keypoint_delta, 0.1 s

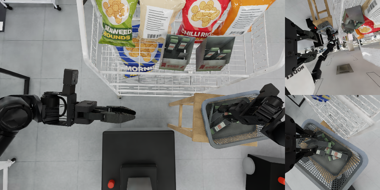R 398 750 -7, -4 100 -6, 69 -2 -72, 28. L -16 503 -7, 100 -1 -7, -3 -96 -27, 43. Camera 697, 3 99 11, 100 -3 0

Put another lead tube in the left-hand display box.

R495500512492498479494498495 L500500500500495499500504501
